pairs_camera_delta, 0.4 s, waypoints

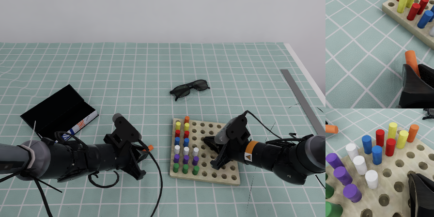R 131 93 607, -62 -10 78, 69 -55 47, 0. L -56 119 571, 55 10 83, 66 55 -50, 12. Camera 554, 2 -63 -78

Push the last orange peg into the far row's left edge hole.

R: position x=+1 y=+4 z=+2 rotation rx=-1.2 ry=+0.7 rz=-0.9 | L: position x=+12 y=-29 z=+1 rotation rx=-8.6 ry=-8.9 rz=-18.4 grip=-12
